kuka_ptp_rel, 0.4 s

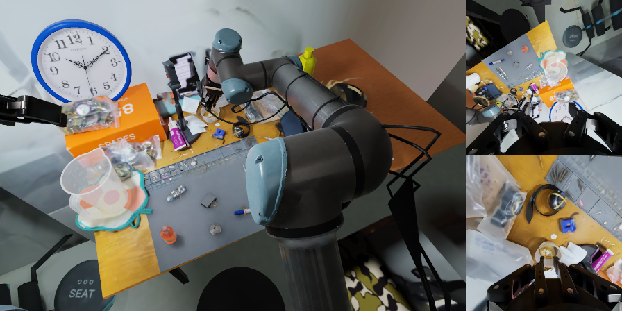R joints 107 -37 56 -122 -78 -41, 775 128 65, 16 26 -95, -86 51 0, 27. L joints 72 -126 111 -103 -82 -16, 377 355 432, 49 -2 -87, 2 100 -1, 88. Camera 85 -1 769, 56 4 -83, 4 -100 -2

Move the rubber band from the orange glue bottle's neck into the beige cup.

R: PTP_REL {A1 -0.03, A2 0.17, A3 0.86, A4 -1.05, A5 0.03, A6 -0.03}
R: GRIP(41.5)
